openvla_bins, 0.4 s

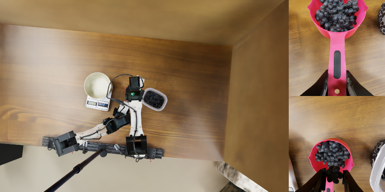R -63 -29 1246, -9 -14 99, 94 33 13, 20. L -122 69 1301, 24 -56 79, 93 38 -1, 20. Camera 1342, 0 -7 -100

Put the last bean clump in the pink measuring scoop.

128 129 153 112 129 130 74 128 128 128 128 128 128 0
